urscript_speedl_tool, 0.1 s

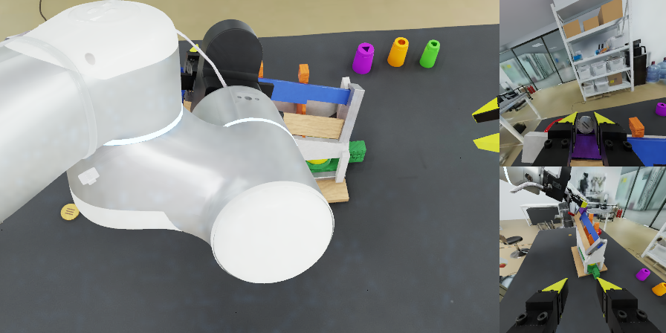R 313 616 432, -78 61 13, 17 0 99, 38. L -56 559 507, -21 40 89, 95 29 9, 23. Camera 842, 0 85 52, 100 0 0

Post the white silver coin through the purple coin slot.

speedl(in_tool([0.000, 0.000, 0.000, 0.00, 0.00, 0.00]), a=5) # right
rq_move(140) # right
speedl(in_tool([0.000, 0.000, 0.000, 0.00, 0.00, 0.00]), a=5) # left
rq_move(222) # left
